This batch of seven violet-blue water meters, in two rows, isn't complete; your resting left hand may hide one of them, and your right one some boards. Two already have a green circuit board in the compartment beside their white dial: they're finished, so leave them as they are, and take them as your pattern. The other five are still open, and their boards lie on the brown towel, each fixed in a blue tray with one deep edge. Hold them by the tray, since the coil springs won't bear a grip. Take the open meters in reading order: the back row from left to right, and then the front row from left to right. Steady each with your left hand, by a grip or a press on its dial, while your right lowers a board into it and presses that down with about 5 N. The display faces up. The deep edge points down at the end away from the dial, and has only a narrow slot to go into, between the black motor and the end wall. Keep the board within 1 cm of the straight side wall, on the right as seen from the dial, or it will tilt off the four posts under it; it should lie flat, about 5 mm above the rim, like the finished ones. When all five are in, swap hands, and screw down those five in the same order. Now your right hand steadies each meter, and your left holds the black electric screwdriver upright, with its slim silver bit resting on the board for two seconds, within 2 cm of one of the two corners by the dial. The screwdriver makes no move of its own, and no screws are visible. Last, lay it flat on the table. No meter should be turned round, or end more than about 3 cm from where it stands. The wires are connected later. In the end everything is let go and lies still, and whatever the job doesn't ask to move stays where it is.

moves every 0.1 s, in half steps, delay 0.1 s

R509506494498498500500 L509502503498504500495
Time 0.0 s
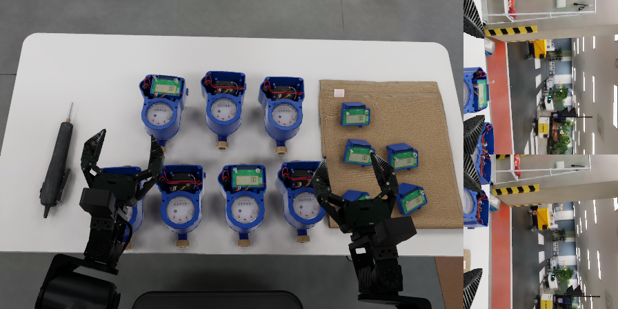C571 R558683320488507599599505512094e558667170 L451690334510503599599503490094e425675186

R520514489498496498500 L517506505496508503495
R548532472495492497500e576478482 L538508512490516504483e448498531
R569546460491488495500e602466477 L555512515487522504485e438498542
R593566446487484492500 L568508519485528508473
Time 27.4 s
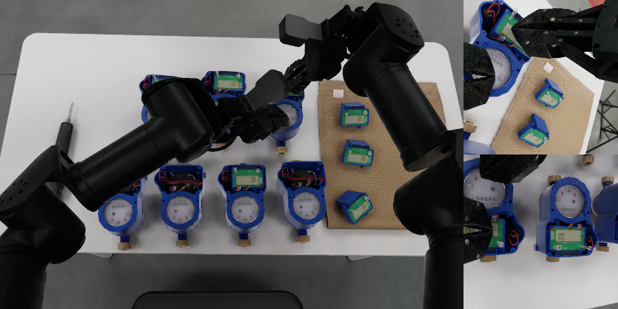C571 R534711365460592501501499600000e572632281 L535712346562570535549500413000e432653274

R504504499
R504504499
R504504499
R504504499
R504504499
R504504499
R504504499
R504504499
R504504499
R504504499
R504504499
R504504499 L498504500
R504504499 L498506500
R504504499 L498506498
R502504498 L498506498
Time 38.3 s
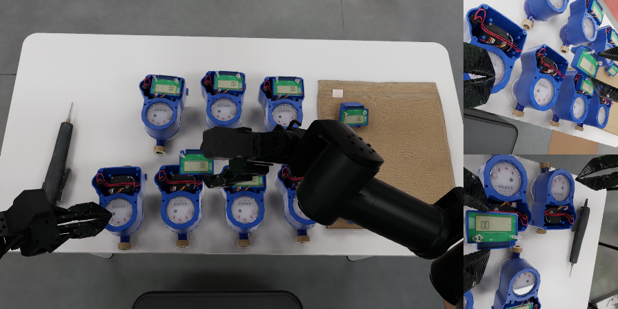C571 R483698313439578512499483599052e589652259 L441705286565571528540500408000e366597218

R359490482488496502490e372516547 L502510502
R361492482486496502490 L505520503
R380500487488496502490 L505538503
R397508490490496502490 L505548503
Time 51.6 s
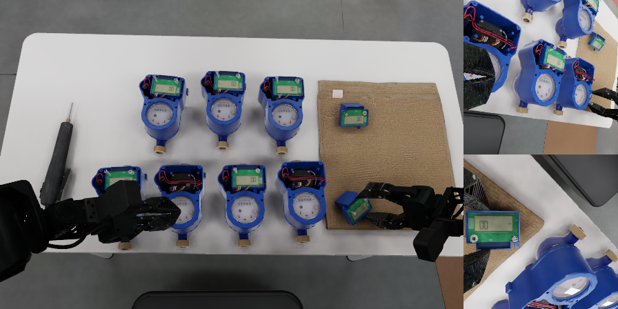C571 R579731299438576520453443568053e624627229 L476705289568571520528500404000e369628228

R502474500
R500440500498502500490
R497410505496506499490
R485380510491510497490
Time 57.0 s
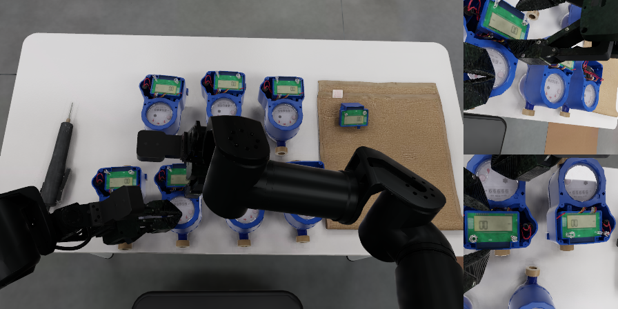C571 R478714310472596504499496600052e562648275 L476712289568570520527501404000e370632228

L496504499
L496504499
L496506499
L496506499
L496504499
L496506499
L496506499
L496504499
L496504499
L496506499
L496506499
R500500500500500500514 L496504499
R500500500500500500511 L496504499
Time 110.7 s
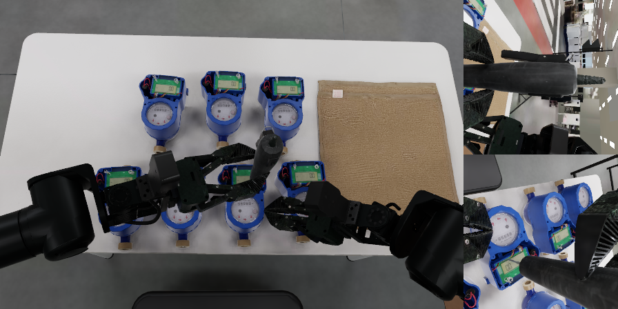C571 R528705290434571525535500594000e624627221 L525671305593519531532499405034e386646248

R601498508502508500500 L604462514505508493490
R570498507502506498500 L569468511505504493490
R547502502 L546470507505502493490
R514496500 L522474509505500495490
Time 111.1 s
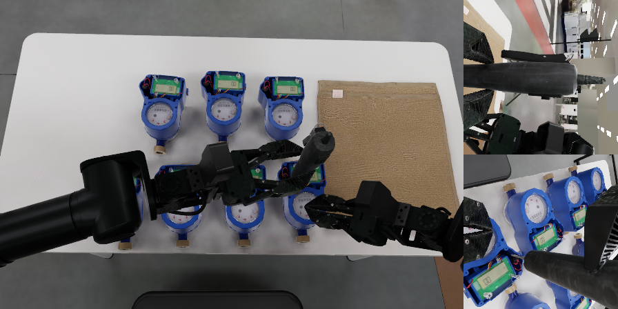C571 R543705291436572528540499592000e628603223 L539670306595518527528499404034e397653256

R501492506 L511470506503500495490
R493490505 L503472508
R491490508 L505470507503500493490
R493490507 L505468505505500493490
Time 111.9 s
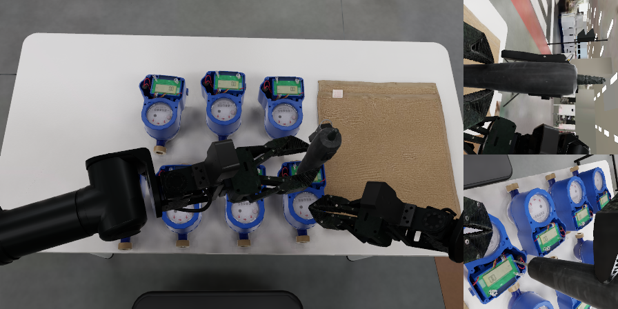C571 R544705291436571528539499592000e628600225 L541667307595516528528500404034e399653257

L502494500
hold
hold
hold
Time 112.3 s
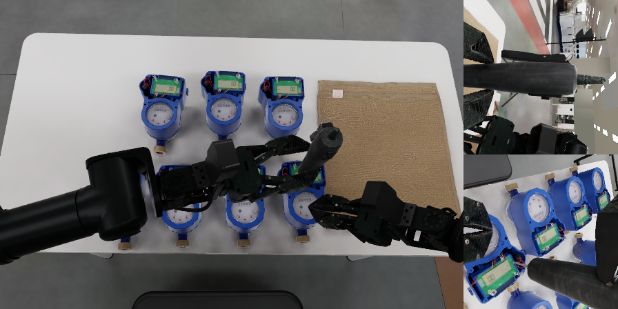C571 R544705291436571528539499592000e628601224 L542667307595515527528500404034e399653257

hold
R500510500
R500518500
R502536498 L500510500500500502490
R504544499 L498518500499500504490
R506534497 L498532500
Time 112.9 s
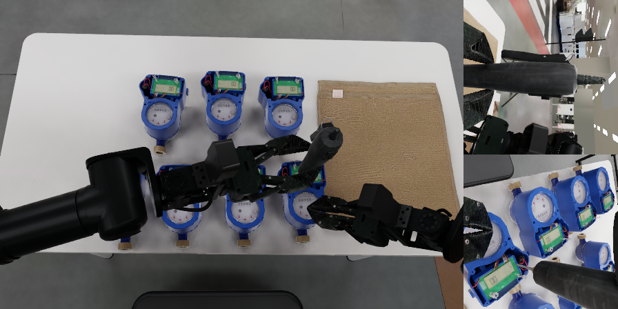C571 R544709291436571528539498592000e628606222 L542667307595515527528500404034e399653257

R506520499 L498540498497500505490
R506510499 L500536498
R504506499 L500524498
R504506497 L500514498
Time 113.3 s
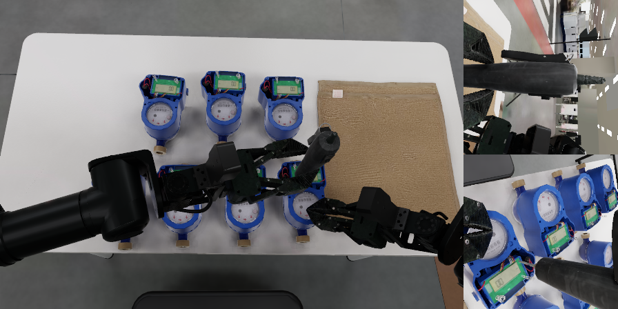C571 R545712291435571529539499592000e628612219 L541672307595517527528500404034e400654257

R504506497 L500510498
R504504497 L500508498
R504504497 L500508500
R504504497 L500506500
R504504497 L500506498
R504504497 L500506498
R502504498 L500506498
R502504498 L500504500
R502504498 L500504500
R502504498 L500504498
R502504498 L498504498
R502504498 L498504500
R502504498 L498504500
R502504498
R502504498
R502504498
R502504498
R502504498
R502504498
R502504498
R502504498
R502504498
R502504498
R502504498
R502504498
R502504498
R502504498
R502504498
R502504498
R502504498
R500494500 L500490500
R498486500 L500478500
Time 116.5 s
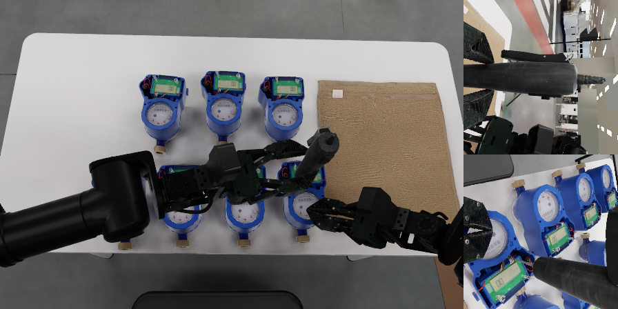C571 R545712291436571529540499592000e628609221 L541673307595518527528499404034e399654257

R507468495 L490460500505504503490
R515450492 L480444501509508505490
R541446479 L447440513518516511490
R556442473 L420440519525524516490
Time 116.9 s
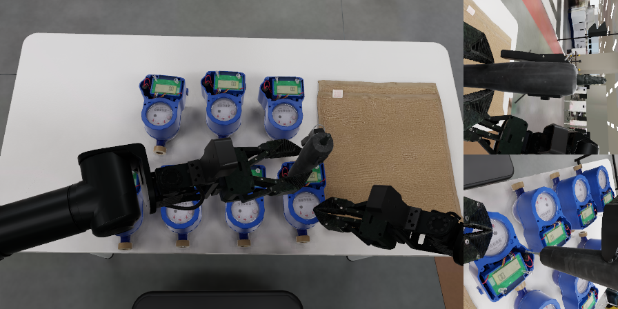C571 R548706290436571529540499592000e627596226 L537671306594524522523502403034e396649258

R558446472 L391456530530530523490
R553450477 L381464527532534525490
R534464484 L376470532535534527490e452440477
R521474493 L376474532533534527490e464452477
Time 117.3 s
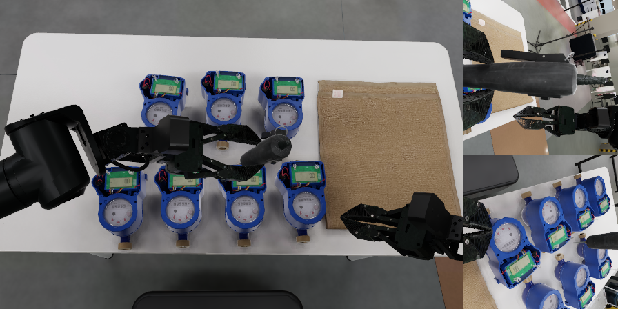C571 R559697284436572528539499592000e622577228 L513668308591540505497520402034e384635256

R504484497 L378472532533534527490
R498490502 L376474534533534527490
R492492503 L376482532533534529490
R492492503 L376490532533534529490
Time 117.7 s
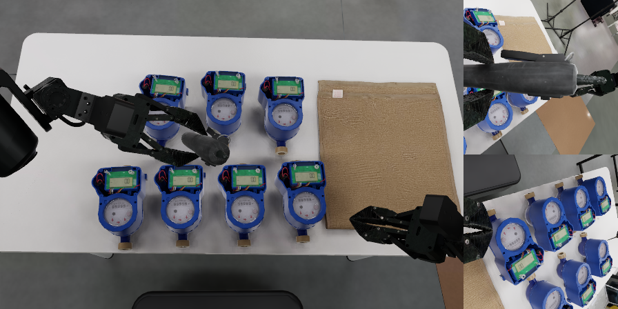C571 R562695283437572528540499592000e621574227 L486668312579560492466534412034e378626253

R492492503 L379502530533536529490
R492492503 L382512531533538531490
R494494503 L383528529533538531490e508508511
R494496501 L389538528531538529490e512512512
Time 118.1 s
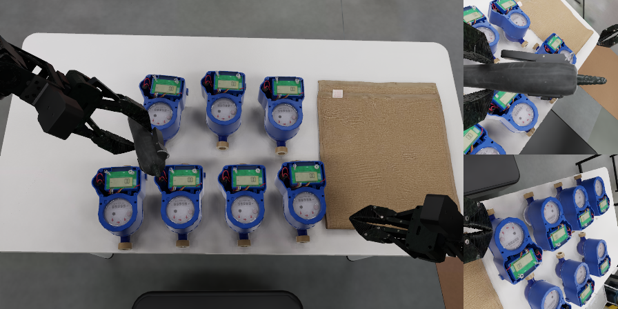C571 R561694284436571528540499592000e621574227 L456674317556582488432537437034e378623253

R496498501 L397552525529538530490
L401560526531538529490
L405570524529538530490
L406574521527536530490
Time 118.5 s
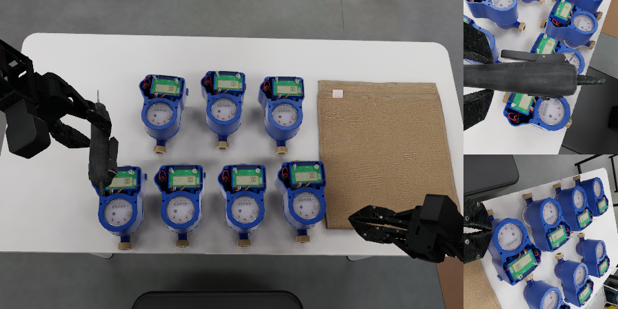C571 R561694284436571528539499592000e621574227 L436686321535593492413530461034e379625255

L412576518527536530490
L412574520527538528490
L418570519527536526490
L422568519525534526490
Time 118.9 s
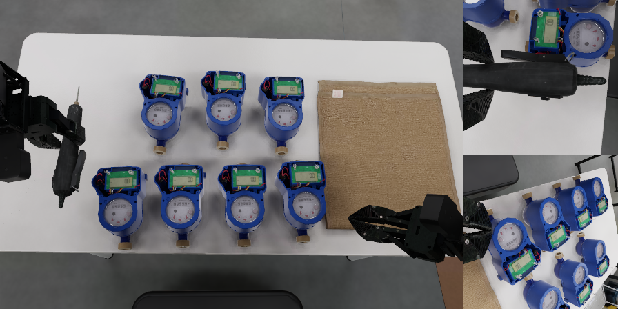C571 R561694284436571528539499592000e621574227 L415704324512599504401512489034e381628255

L447568513519526517490
L475570508511518508490
L496570503505510503490
L509566503
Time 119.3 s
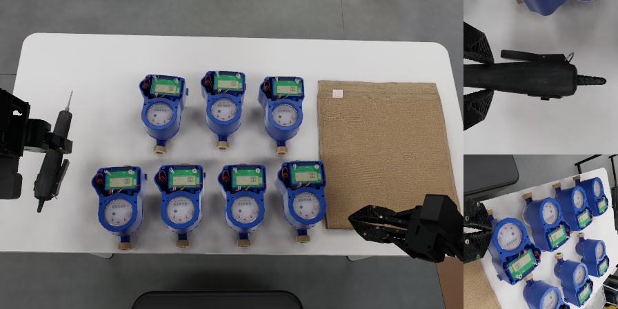C571 R561694284436571528539499592000e621574227 L403720326500599514400500505034e381633252

L511558504
L506554501
L508540501
L508530501
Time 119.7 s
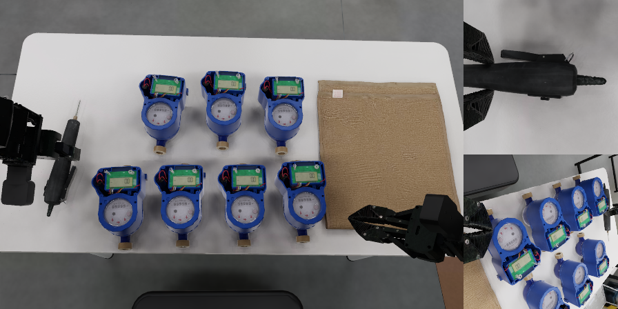C571 R561694284436571528539499592000e621574227 L404733327500599515400500506034e383637253

L507520505
L507516505
L507506503
L507500503
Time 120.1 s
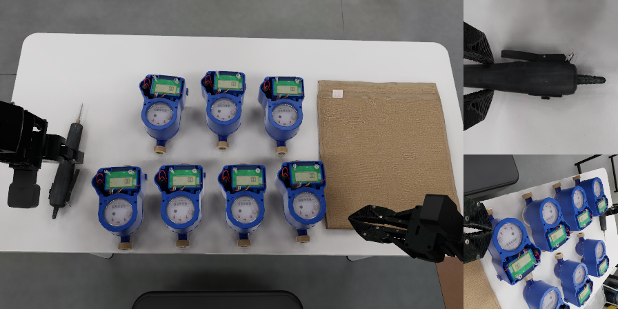C571 R561694284436571528539499592000e621574227 L404738327501599515400500506034e384639253

L507498503
L506498501
L506498501
L507498503
L506498501
L506498501
L506498501
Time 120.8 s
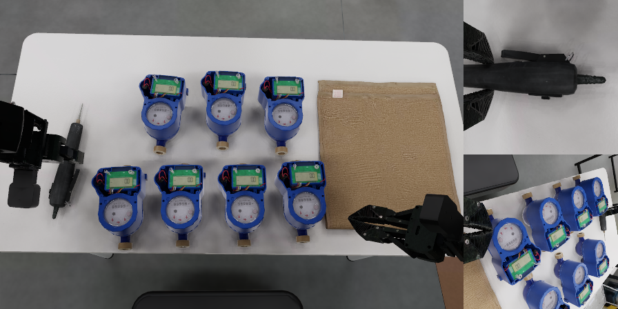C571 R561694284436571528539499592000e621574227 L404738327501599515400500506034e384639253

L504498501
L504498501
hold
hold
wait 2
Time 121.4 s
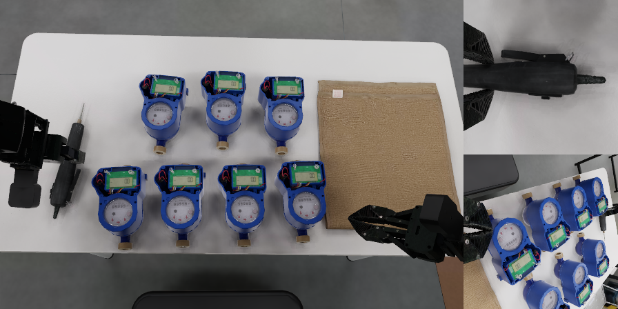C571 R561694284436571528539499592000e621574227 L405738327501599515400500506034e384639253

hold
L500500500500500500532
L500498500500500500532
L498500500500500500529
L496502501500500502514
L496488499
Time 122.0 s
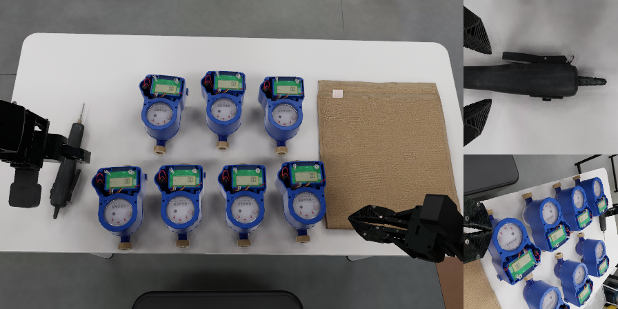C571 R561694284436571528539499592000e621574227 L405737327501599515400500507064e384638253

L497474494
L499438496502500500509
L499410496502500500509
L498396502502500500522
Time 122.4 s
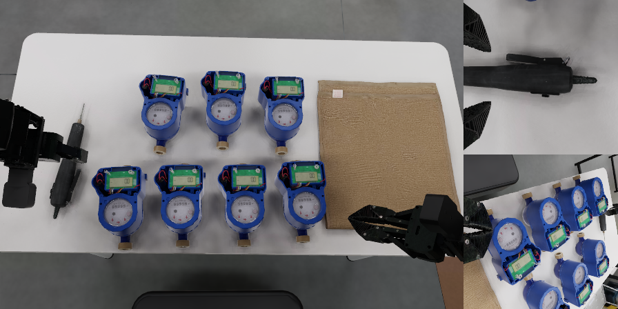C571 R561694284436571528539499592000e621574227 L405726325501599514400500506071e381635252

L499396504502500500517
L497424507502500500517
L497452507502502500510
L498482500500502500505
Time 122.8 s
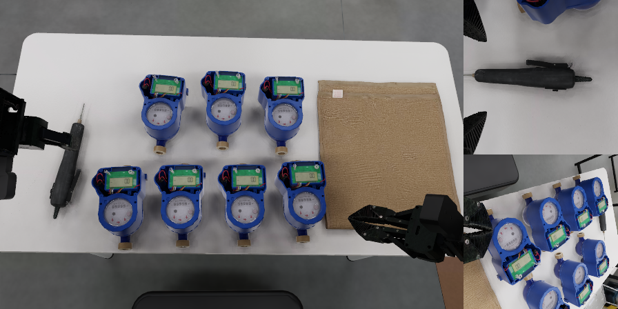C571 R561694284436571528539499592000e621574227 L405711326501599515400500506089e379630251

L498494500
hold
hold
L500504498
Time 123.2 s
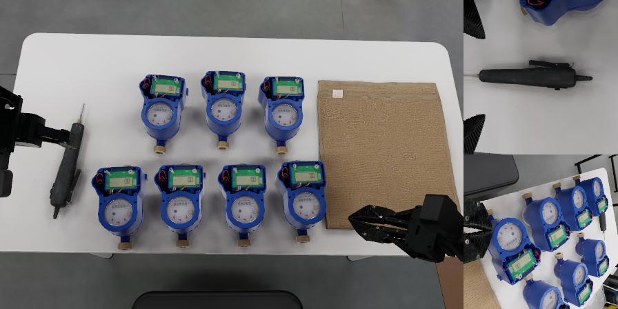C571 R561694284436571528539499592000e621574227 L405710326501599515400500507093e378629251

L500504498
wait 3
R500500500500502500540
R500500500500502500540
R500500498498500502540
R500500500498500500540
R502500502500500500540
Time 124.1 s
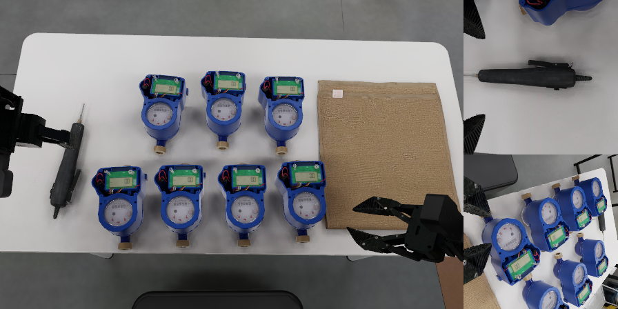C571 R561694284436571528540499592047e621574227 L404710326501599515400500507093e378629251

R500500500500500500540
R500500498500500500533
R502502498500500500521
R500500498500500500510
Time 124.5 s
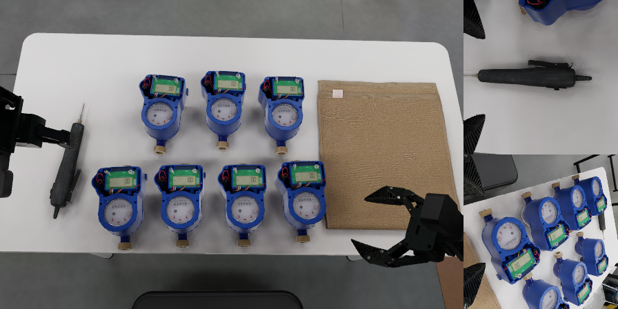C571 R561694284436571529540499592087e621574227 L404710326501599515400500507093e379629251

hold
hold
hold
hold
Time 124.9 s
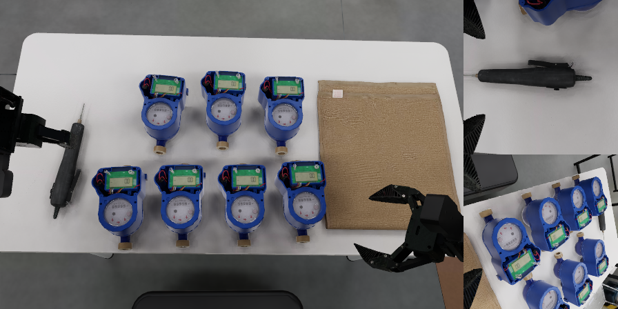C571 R561694284436571529540499592094e621574227 L404710326501599515400500507093e379629251

hold
hold
hold
hold
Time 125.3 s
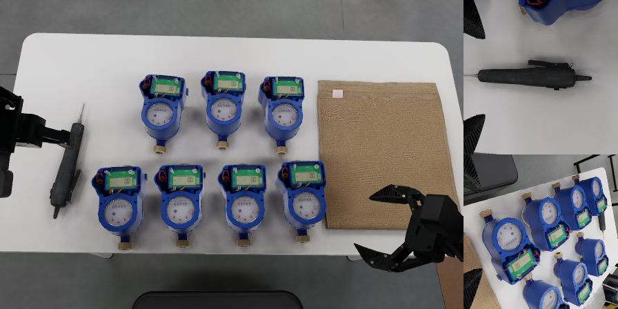C571 R561694284436571529540499592094e621574227 L404710326501599515400500507093e379629251

hold
hold
hold
hold
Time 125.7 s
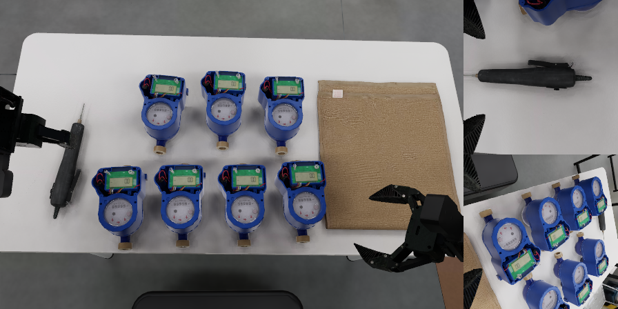C571 R561694284436571529540499592094e621574227 L404710326501599515400500507093e379629251

hold
hold
hold
hold
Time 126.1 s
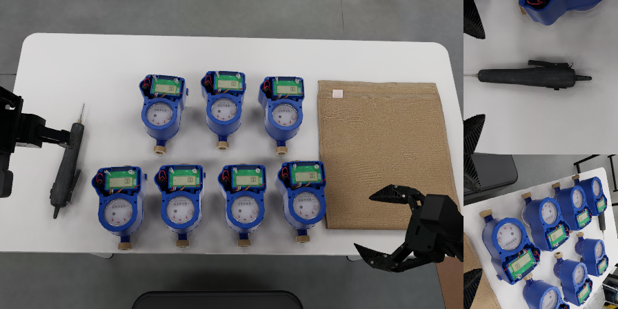C571 R561694284436571529540499592094e621574227 L404710326501599515400500507093e379629251

done
